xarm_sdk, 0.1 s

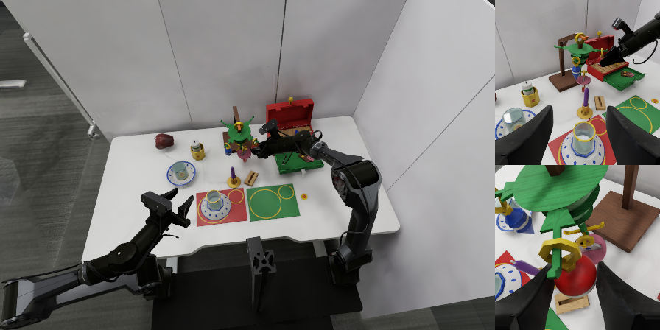R 426 -56 162, 40 67 -63, 71 -66 -25, 40. L 188 190 269, 83 -50 -25, -52 -86 0, 50. Camera -181 10 975, 55 -2 -84, -7 -100 -1
right.set_servo_cartesian([425.5, -56.1, 162.0, -158.3, -47.7, 30.5])
right.set_gripper_position(341)
left.set_servo_cartesian([187.6, 189.7, 268.9, 179.5, -75.4, -30.5])
left.set_gripper_position(427)

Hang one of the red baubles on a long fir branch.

right.set_servo_cartesian([421.6, -62.5, 166.8, -158.3, -47.7, 30.5])
right.set_gripper_position(521)
left.set_servo_cartesian([187.5, 189.5, 269.0, 179.4, -75.4, -30.4])
left.set_gripper_position(433)
